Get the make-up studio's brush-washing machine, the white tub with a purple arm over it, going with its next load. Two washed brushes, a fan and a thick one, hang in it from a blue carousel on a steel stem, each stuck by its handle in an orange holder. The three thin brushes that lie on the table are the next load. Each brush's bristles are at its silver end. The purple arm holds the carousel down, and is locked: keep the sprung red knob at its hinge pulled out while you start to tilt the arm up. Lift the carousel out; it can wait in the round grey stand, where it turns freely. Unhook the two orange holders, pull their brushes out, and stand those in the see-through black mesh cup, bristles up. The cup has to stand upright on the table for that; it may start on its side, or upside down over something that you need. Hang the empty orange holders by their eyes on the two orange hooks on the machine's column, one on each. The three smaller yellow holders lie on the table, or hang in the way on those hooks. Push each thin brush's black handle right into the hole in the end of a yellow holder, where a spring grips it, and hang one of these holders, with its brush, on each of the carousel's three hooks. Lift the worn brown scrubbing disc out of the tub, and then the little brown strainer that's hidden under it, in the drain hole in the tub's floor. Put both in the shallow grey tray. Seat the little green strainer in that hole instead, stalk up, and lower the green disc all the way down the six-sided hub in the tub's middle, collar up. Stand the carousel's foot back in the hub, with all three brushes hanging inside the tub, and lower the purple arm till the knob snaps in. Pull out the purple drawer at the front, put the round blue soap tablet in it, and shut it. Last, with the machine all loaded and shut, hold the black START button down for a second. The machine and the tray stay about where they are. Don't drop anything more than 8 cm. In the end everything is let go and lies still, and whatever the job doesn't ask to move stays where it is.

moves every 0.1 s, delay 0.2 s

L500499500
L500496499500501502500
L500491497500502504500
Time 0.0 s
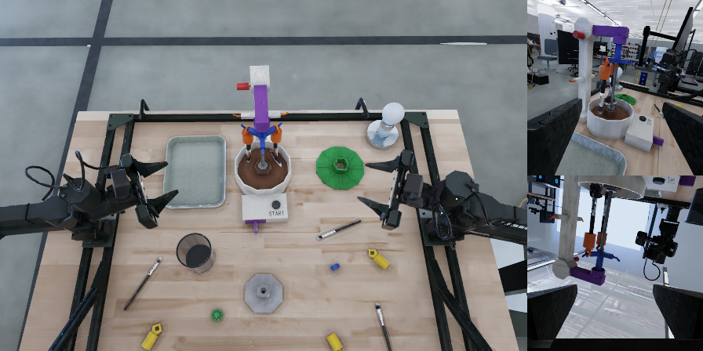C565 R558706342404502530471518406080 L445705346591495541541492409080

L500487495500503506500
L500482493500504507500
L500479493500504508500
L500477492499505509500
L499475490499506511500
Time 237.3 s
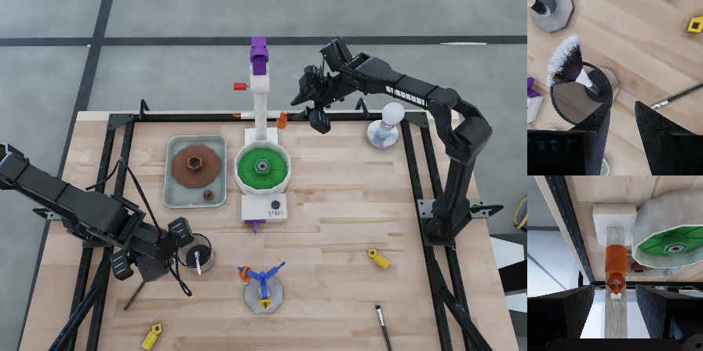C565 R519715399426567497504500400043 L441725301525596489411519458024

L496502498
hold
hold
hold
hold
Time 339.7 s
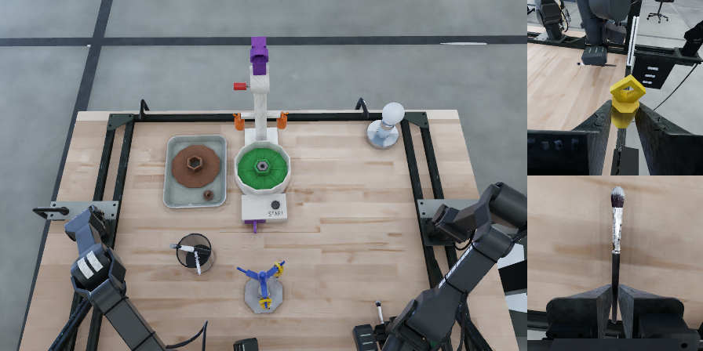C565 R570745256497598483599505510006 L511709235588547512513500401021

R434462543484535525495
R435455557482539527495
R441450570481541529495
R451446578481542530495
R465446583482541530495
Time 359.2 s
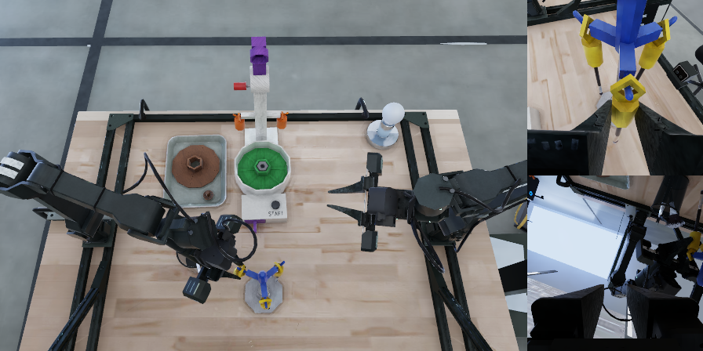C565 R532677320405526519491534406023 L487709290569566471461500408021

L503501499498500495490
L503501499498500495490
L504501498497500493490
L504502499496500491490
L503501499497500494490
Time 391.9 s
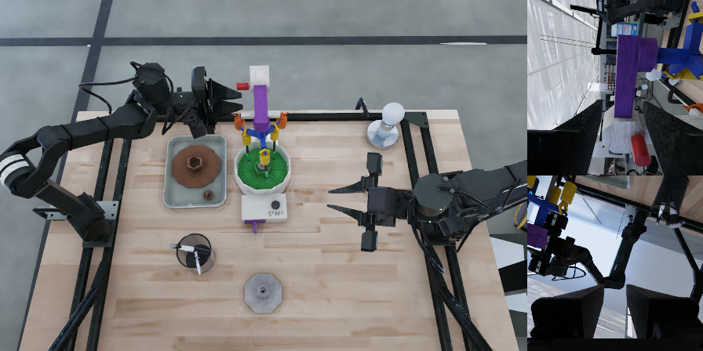C565 R532677320405526519491534406023 L487677382600499504501600501040

L496498499
L495498500
L495497500
L495497499
L497498499
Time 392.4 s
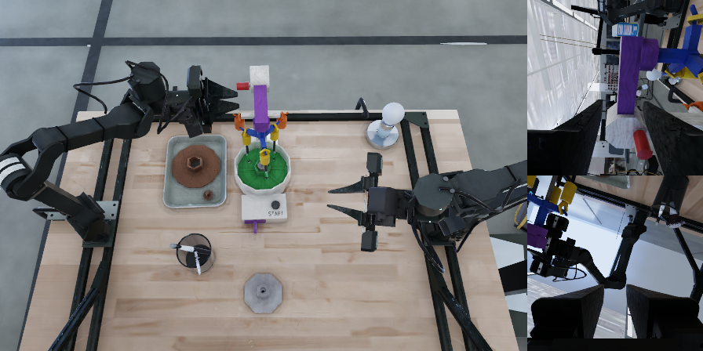C565 R532677320405526519491534406023 L485676382600499504501600501040

hold
hold
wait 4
R498501501500500498500
R491508501500500494500
R483517503500500490500
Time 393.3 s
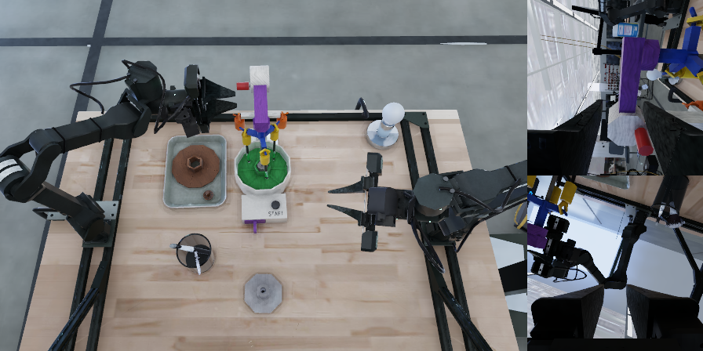C565 R532677320405526519491534406023 L484675382600499504501600501040

R475528505500499486500
R470537509499499482500
R467546514498499478500
R467553517495500476500
R471558521492500476500
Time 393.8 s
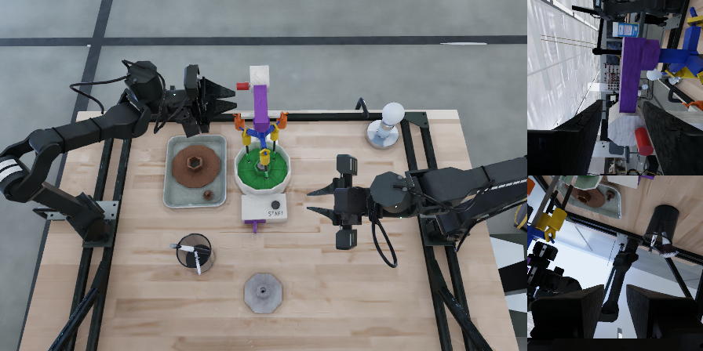C565 R521689323414547518499534406023 L484675382600499504501600501040

R475561524490501476500
R481560525489502478500
R486558524488503479500
R492553523487503482500
R496545519488503485500
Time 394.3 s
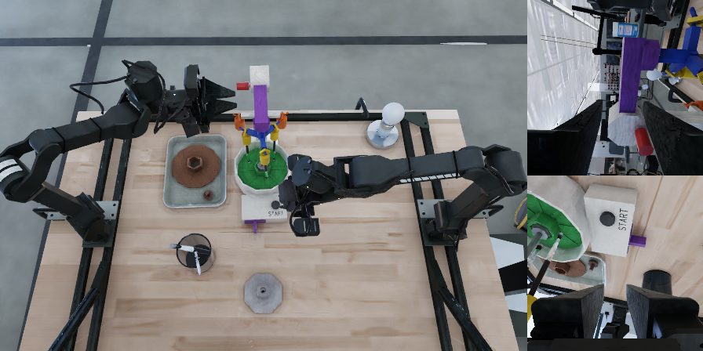C565 R509719335441580510507517402023 L484675382600499504501600501040

R498534515491503489500
R499521509495502494500
R500508504498501498500
R500502500
hold
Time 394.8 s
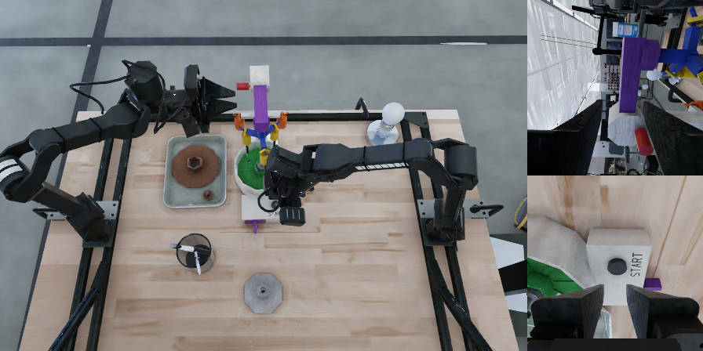C565 R508736342458591499504501400023 L484675382600499504501600501040

hold
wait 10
R500508500500500500477
R500513500500500500477
R500514500500500499488
R500508500
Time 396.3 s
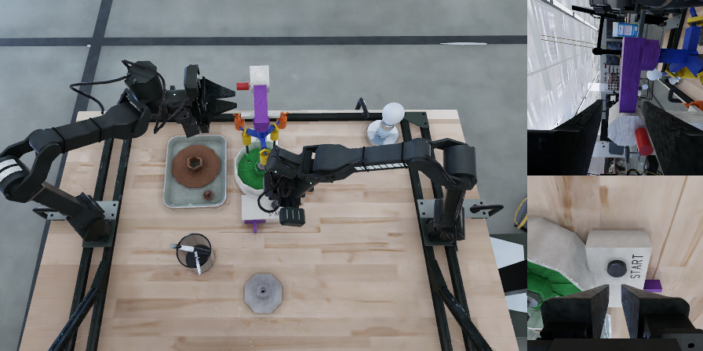C565 R508738342458591499504501400006 L484675382600499504501600501040

R500506500
R500507500
R500507500
R500507500
R500505500
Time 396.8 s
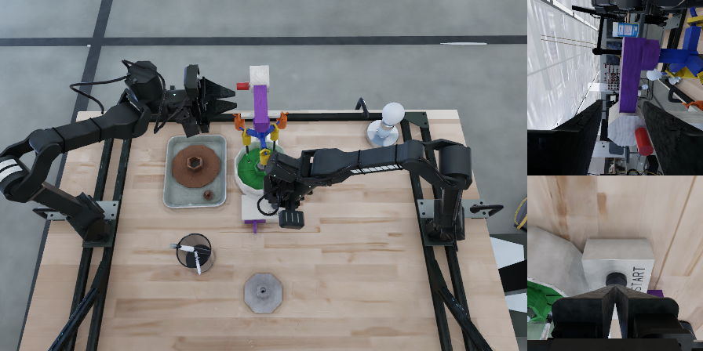C565 R508742342459591499504500400000 L484675382600499504501600501040

R500505500
R500506500
R500506500
R500503500
R501503500
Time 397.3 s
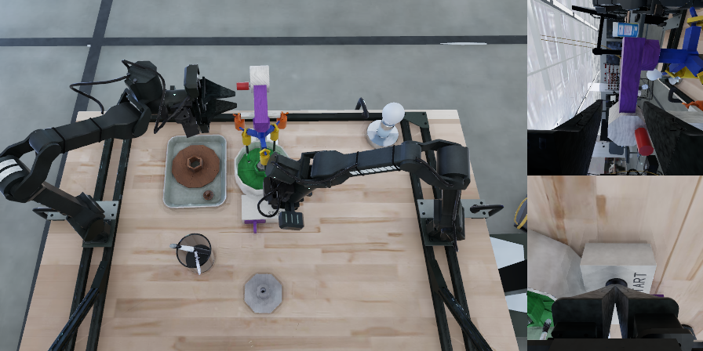C565 R507744342458591499504501400000 L484675382600499504501600501040

R501503500
R501503500
R501502500
R501502500
R501503500
R501503500
R501502500
R501502500
R501503500
R501503500
R501502500
R501502500
R501502500
R501503500
R501503500
R501502500
R501502500
R501502500
R501503500
R501503500
R501490500500500500530
R502478500500500500530
R501464494500500500523
R501455488500500500505
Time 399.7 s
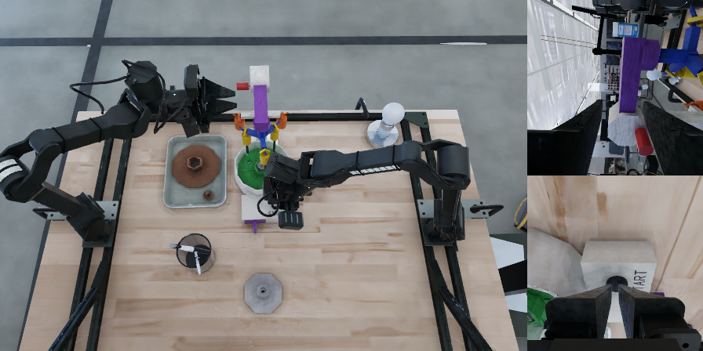C565 R508742342458591499504501400016 L484675382600499504501600501040

R501452480
R502454476
R501462478
R500469483
R500484492
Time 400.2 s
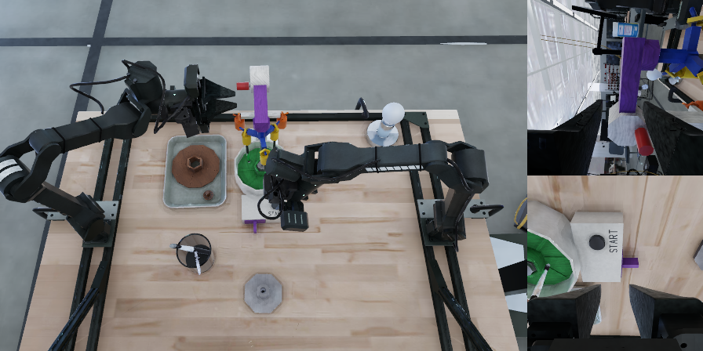C565 R508721334458591498505500400029 L484675382600499504501600501040

R500494498
hold
hold
hold
hold
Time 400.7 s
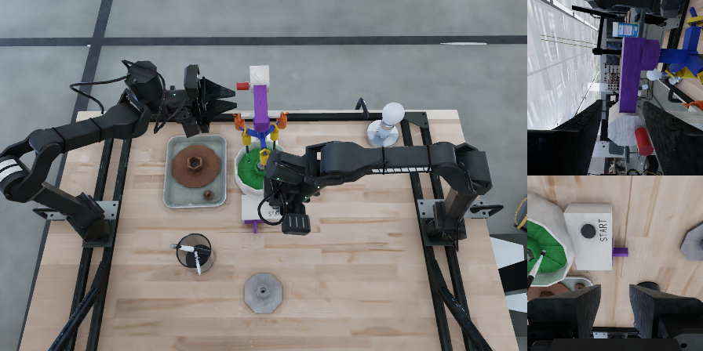C565 R508715331458591499504501400029 L484675382600499504501600501040

hold
hold
hold
hold
hold
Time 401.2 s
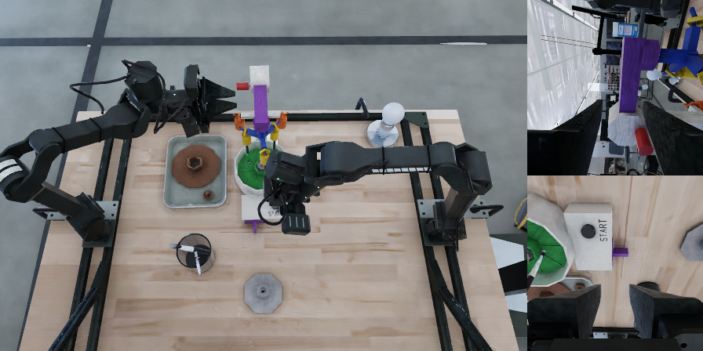C565 R508715331458591499504501400029 L484675382600499504501600501040

hold
hold
hold
hold
hold
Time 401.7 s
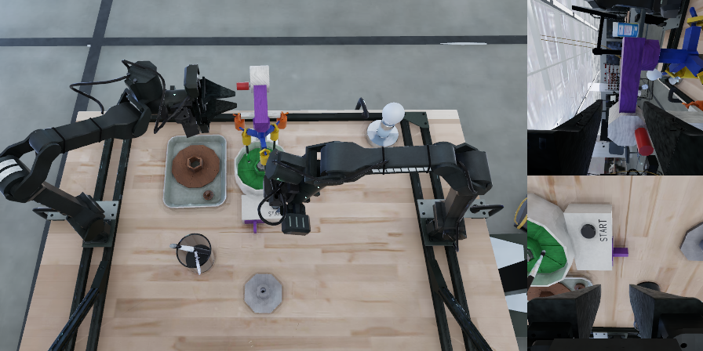C565 R508715331458591499504501400029 L484675382600499504501600501040

done
